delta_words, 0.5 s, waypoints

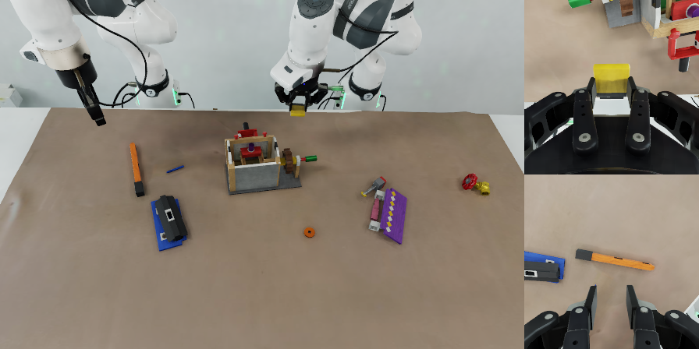R -390 602 625, 0 100 1, -50 0 86, 33. L 120 645 727, 2 97 23, -100 1 5, 39. Camera 853, 2 80 60, 100 -3 0

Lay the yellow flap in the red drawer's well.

R right 0 close 1 L left 112 down 23 near 3 tipaway 1 ccw 8 close 39
